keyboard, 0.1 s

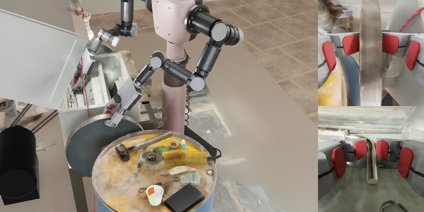R -537 1454 2077, -47 88 -10, -25 -3 97, 12. L -275 1299 1550, -63 77 -15, -23 -1 97, 11. Base. Head -10 60. Camera 1378, 0 61 79, 100 0 0

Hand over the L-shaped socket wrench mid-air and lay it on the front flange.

R> d1 r1 x1 L> d2 x1
